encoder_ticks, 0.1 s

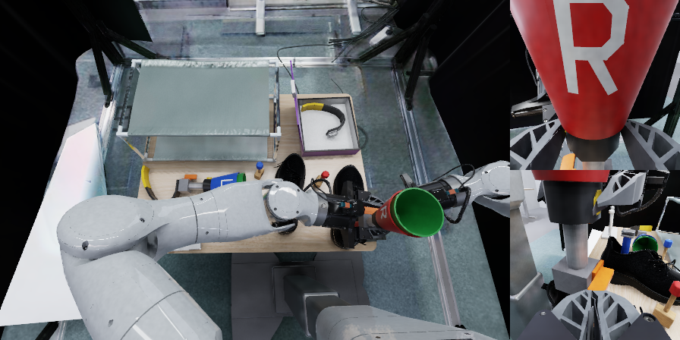R joints -37 -23 -7 -89 51 -36 60, 259 -135 162, -22 92 -33, 97 23 1, 0. L joints 24 -40 22 -113 -51 -17 -20, 230 -99 239, -12 -97 -20, -99 12 0, 45. Camera 165 202 792, 32 0 -95, -1 -100 0
1630,1788,1967,1033,2632,1643,2729,0,2317,1591,2296,760,1470,1853,1824,45

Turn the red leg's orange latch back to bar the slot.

1644,1806,1974,1003,2637,1661,2731,0,2317,1591,2296,760,1470,1853,1824,0
